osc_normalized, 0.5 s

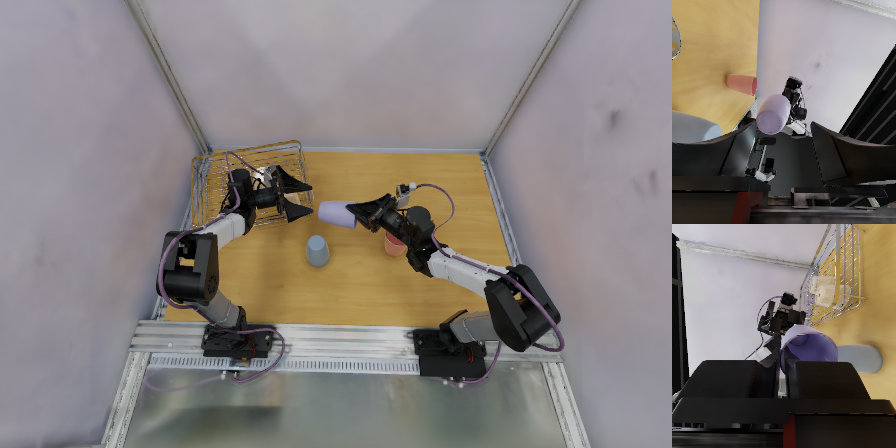R 304 -15 250, 66 75 0, 9 -8 -99, 5. L 342 111 232, 33 -94 -10, 20 -3 98, 86. Camera -170 16 945, 52 1 -86, 3 -100 0

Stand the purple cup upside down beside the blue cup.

[0.000, 0.002, 0.000, -0.005, 0.002, 0.001, 1.00, 0.002, 0.000, 0.000, -0.003, 0.007, 0.001, -1.00]
